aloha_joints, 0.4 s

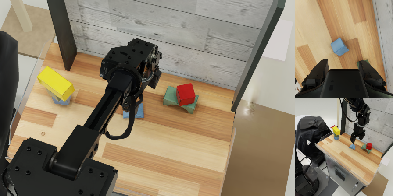R joints -7 14 16 2 61 -78, 324 -34 77, 0 2 -100, 94 -34 0, 55. Camera 6 -120 846, 38 9 -92, 23 -97 0
[-0.115, 0.239, 0.274, 0.041, 1.057, -1.367, 0.98]

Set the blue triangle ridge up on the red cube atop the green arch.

[-0.086, 0.244, 0.316, 0.044, 1.008, -1.632, 1.00]
